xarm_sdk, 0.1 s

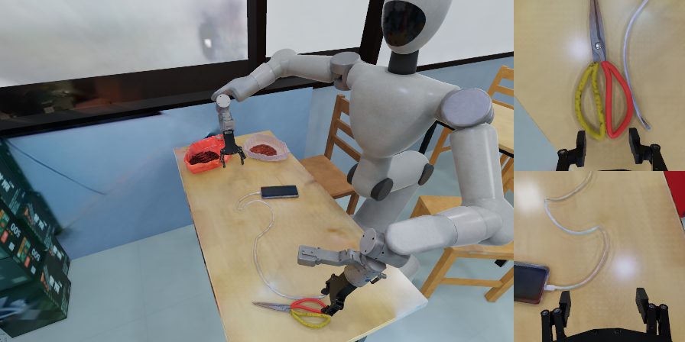R 444 -347 158, 21 67 -71, 95 -30 0, 70. L 502 267 83, 24 -24 -94, -70 -72 0, 47. Camera 872 494 799, -44 -68 -59, -84 54 0
right.set_servo_cartesian([444.1, -347.0, 158.2, 179.8, -44.8, 72.8])
right.set_gripper_position(839)
left.set_servo_cartesian([501.7, 267.4, 83.4, 179.9, -19.9, -44.3])
left.set_gripper_position(562)

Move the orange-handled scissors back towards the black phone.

right.set_servo_cartesian([444.2, -346.8, 158.1, 179.7, -44.8, 72.8])
right.set_gripper_position(846)
left.set_servo_cartesian([521.2, 271.2, 64.2, 180.0, -17.9, -44.3])
left.set_gripper_position(363)
